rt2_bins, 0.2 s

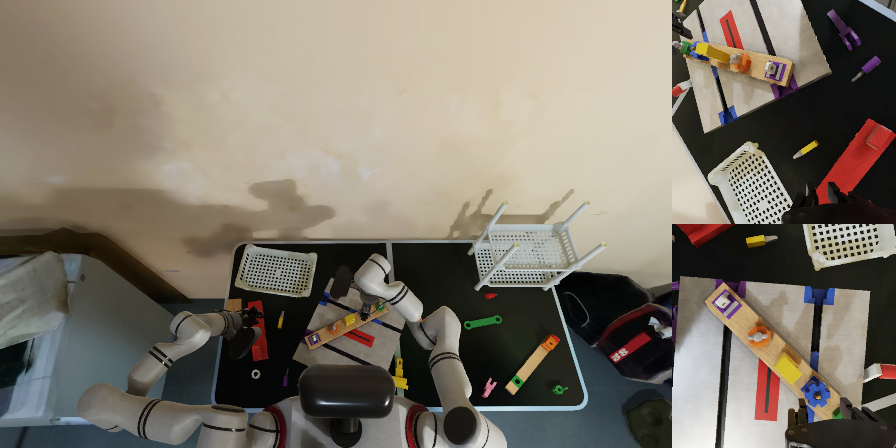R 351 -76 154, 1 0 -100, 95 -31 1, 43. L 321 268 151, 32 -30 -90, -64 63 -44, 18. Camera -12 21 1329, 50 0 -87, 0 -100 0

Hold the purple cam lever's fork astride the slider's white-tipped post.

0 128 127 135 129 127 126 78 127 127 128 127 135 138 184
